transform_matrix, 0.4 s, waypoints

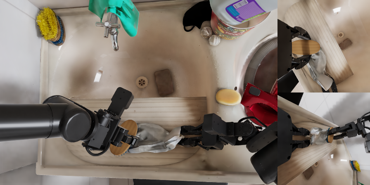R 234 9 -14, -10 84 -53, 95 -8 -32, 13. L 237 184 12, -12 -9 -99, -41 -90 13, 67. Camera 299 -1 850, 10 17 -98, 2 -99 -16
right matrix: 0.311 0.945 -0.102 0.234 0.530 -0.083 0.844 0.009 0.789 -0.316 -0.527 -0.014; gripper: 0.013
left matrix: 0.905 -0.408 -0.122 0.237 -0.420 -0.903 -0.091 0.184 -0.073 0.133 -0.988 0.012; gripper: 0.067

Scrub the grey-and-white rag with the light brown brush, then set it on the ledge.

right matrix: 0.313 0.944 -0.100 0.234 0.533 -0.088 0.841 0.008 0.786 -0.317 -0.531 -0.016; gripper: 0.004
left matrix: 0.902 -0.411 -0.133 0.233 -0.421 -0.905 -0.064 0.198 -0.094 0.114 -0.989 0.008; gripper: 0.026
